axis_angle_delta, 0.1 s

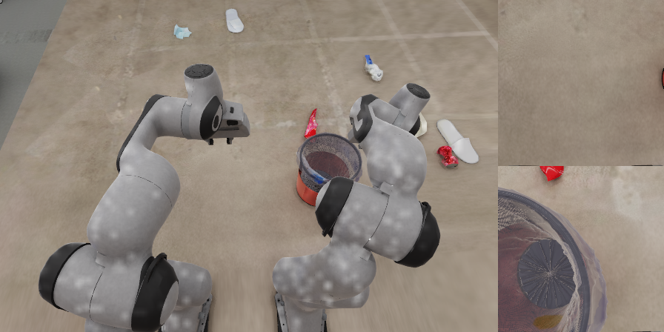R 465 -451 338, 3 11 -99, 2 -99 -11, 47. L 406 78 443, 0 -10 -100, -1 -100 10, 46. Camera -140 -13 1188, 52 0 -85, 1 -100 1

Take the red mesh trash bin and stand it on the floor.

right position: -0.4 -0.5 -0.6; rotation: -0.48 0.84 -0.24 2.6; gripper: 4.7
left position: 0.0 0.0 0.0; rotation: -0.26 0.33 -0.91 0.1; gripper: 4.6
